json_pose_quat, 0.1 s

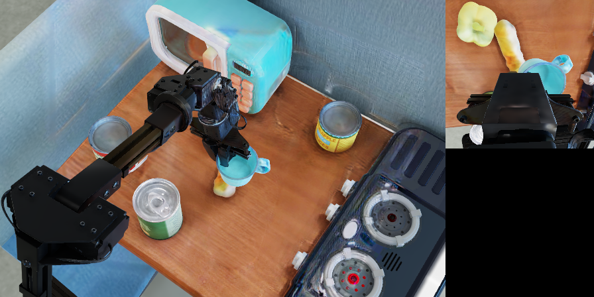R 373 -7 102, -2 -17 -99, 0 -99 17, 5. Camera 45 -224 859, 39 26 -88, 55 -84 0
{"arm": {"position": [0.373, -0.007, 0.102], "rotation": [0.086, 0.996, 0.002, -0.009], "gripper": 0.005}}

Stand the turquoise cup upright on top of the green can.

{"arm": {"position": [0.326, 0.025, 0.130], "rotation": [0.084, 0.994, 0.064, 0.008], "gripper": 0.000}}
